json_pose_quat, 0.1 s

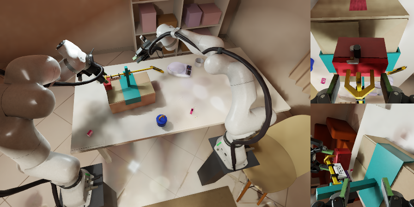R 682 -2 271, -15 85 -50, 35 -43 -83, 50. L 554 226 262, 4 -47 -88, 100 9 0, 64. Camera -306 84 1084, 57 -13 -81, -23 -97 0
{"right": {"position": [0.682, -0.002, 0.271], "rotation": [0.499, -0.844, -0.192, -0.025], "gripper": 0.050}, "left": {"position": [0.554, 0.226, 0.262], "rotation": [0.180, 0.656, 0.715, -0.163], "gripper": 0.064}}

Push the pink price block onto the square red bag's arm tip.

{"right": {"position": [0.681, -0.002, 0.271], "rotation": [0.499, -0.845, -0.191, -0.025]}, "left": {"position": [0.552, 0.225, 0.261], "rotation": [0.179, 0.659, 0.712, -0.165]}}
